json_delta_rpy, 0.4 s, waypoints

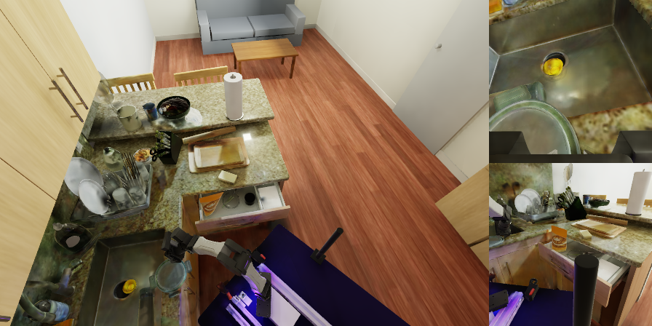R 489 -107 166, 75 26 -61, 15 -96 -23, 31. Camera 81 210 1426, 6 -62 -78, -100 -9 0

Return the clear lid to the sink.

{"arm": {"position": {"x": -5.7, "y": -5.4, "z": 5.9}, "rotation": {"roll": -1.3, "pitch": 1.0, "yaw": -3.2}, "grip": 0.43}}
